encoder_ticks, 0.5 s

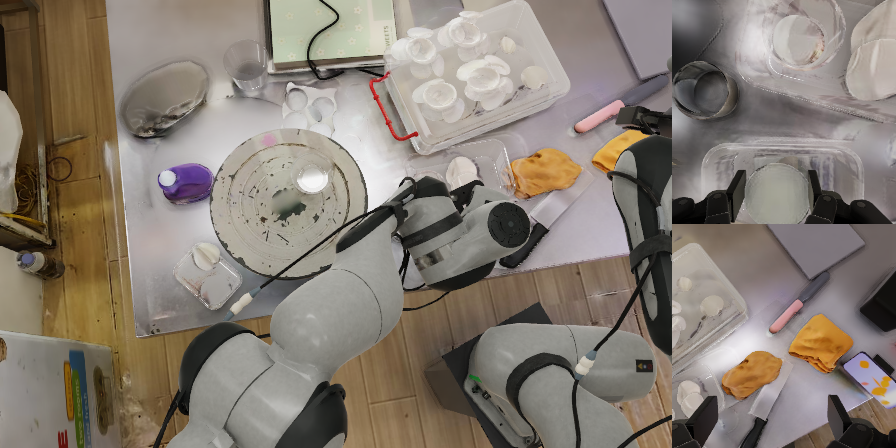R joints -31 -49 -21 -153 -18 125 4, 234 -625 352, 24 -24 -94, -71 -71 0, 89. L joints -46 42 -28 -97 35 132 -89, 255 -323 43, 13 1 -99, -5 -100 -2, 56. Camera 143 -4 1302, 20 -11 -97, -47 -88 0
1692,1487,1812,305,1848,3465,2098,89,1526,2530,1735,942,2446,3555,1035,56

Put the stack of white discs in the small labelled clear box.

1692,1487,1812,303,1848,3465,2098,90,1523,2542,1741,940,2454,3581,1029,55
